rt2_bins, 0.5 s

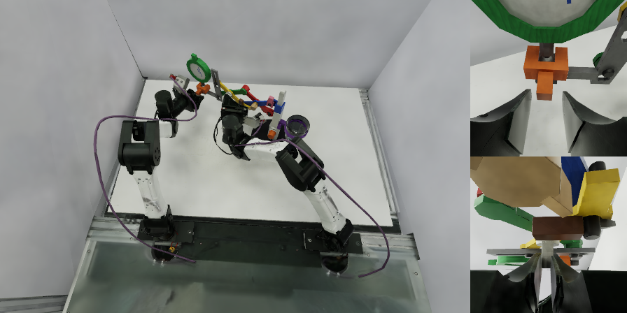R 496 109 186, 100 -7 1, 1 1 -100, 12. L 545 244 146, 87 -49 -7, -48 -87 11, 36. Camera -159 42 930, 47 3 -88, 6 -100 0

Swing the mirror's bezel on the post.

0 128 128 128 128 128 128 255 105 135 172 134 138 129 158
